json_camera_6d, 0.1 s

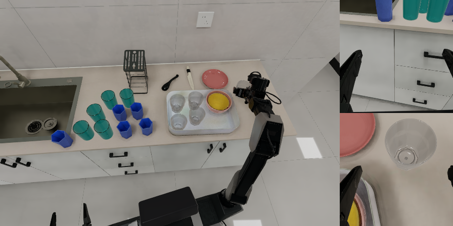R 411 -127 963, 15 -39 91, 98 18 -8, 105. L -385 379 675, -29 -81 51, 96 -24 17, 106. Camera 869, 2 -52 -85
{"right": {"position": [0.411, -0.127, 0.963], "rotation": [0.131, -0.905, -0.405, 0.980, 0.179, -0.083], "gripper": 0.105}, "left": {"position": [-0.385, 0.379, 0.675], "rotation": [0.012, -0.536, -0.844, 0.957, -0.239, 0.166], "gripper": 0.106}}

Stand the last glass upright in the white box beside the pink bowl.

{"right": {"position": [0.420, -0.128, 0.966], "rotation": [0.137, -0.905, -0.403, 0.978, 0.188, -0.089], "gripper": 0.106}, "left": {"position": [-0.385, 0.379, 0.675], "rotation": [0.012, -0.536, -0.844, 0.957, -0.239, 0.166], "gripper": 0.106}}
